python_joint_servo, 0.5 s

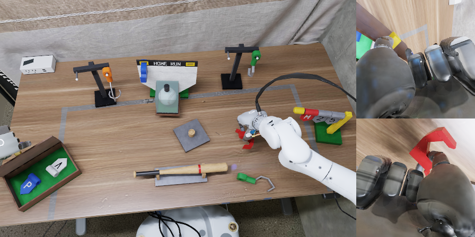R joints -29 -64 -48 -121 -35 -36 52, 520 -239 76, -15 -16 -98, -98 12 13, 21, tips -47 -144 238, -45 -174 238, -21 -138 141, 0 -139 138, 20 -145 131. L joints 30 78 13 -70 117 -65 54, 511 549 204, 44 30 -84, 59 -80 2, 33, tips -53 140 235, -51 181 235, -21 140 139, 0 142 135, 20 148 127. Camera 115 69 1030, 47 -6 -88, -13 -99 0
right.servo_j([-0.498, -1.110, -0.834, -2.114, -0.618, -0.620, 0.900])
right.gripper.move(0.021)
right.move_thumb(-0.047, -0.144, 0.238)
right.move_index(-0.045, -0.174, 0.238)
right.move_middle(-0.021, -0.138, 0.141)
right.move_ring(0.000, -0.139, 0.138)
right.move_little(0.020, -0.145, 0.131)
left.servo_j([0.515, 1.368, 0.228, -1.230, 2.036, -1.137, 0.941])
left.gripper.move(0.033)
left.move_thumb(-0.053, 0.140, 0.235)
left.move_index(-0.051, 0.181, 0.235)
left.move_middle(-0.021, 0.140, 0.139)
left.move_ring(0.000, 0.142, 0.135)
left.move_little(0.020, 0.148, 0.127)

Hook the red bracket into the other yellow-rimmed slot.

right.servo_j([-0.483, -0.876, -0.516, -1.965, -0.110, -0.713, 0.905])
right.gripper.move(0.000)
left.servo_j([1.052, 1.279, -0.409, -1.689, 1.461, -1.224, 0.228])
left.gripper.move(0.042)
left.move_thumb(-0.054, 0.137, 0.236)
left.move_index(-0.052, 0.184, 0.236)
